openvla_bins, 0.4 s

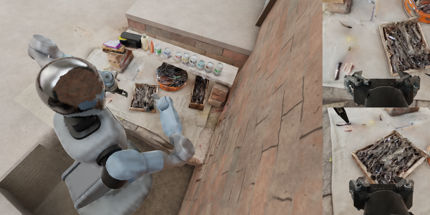R -94 -12 1411, -40 4 91, 70 -64 33, 87. L -302 -90 1359, 9 27 96, 95 27 -16, 104. Camera 1273, 0 -51 -86

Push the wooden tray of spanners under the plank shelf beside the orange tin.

150 140 142 141 119 135 212 128 128 128 128 128 128 255
